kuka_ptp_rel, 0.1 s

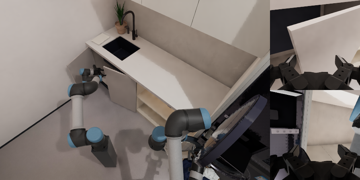R joints -356 -81 117 -29 -63 -12, -135 -507 1050, 91 -39 11, 40 90 -15, 85. L joints -171 -13 51 -154 -149 61, 875 307 729, 36 -81 -46, -92 -40 -2, 85. Camera -414 -53 2114, 59 -1 -81, -1 -100 0

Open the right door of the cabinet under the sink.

L: PTP_REL {A1 0.16, A2 0.05, A3 -0.26, A4 0.79, A5 -0.13, A6 0.38}
L: GRIP(84.9)
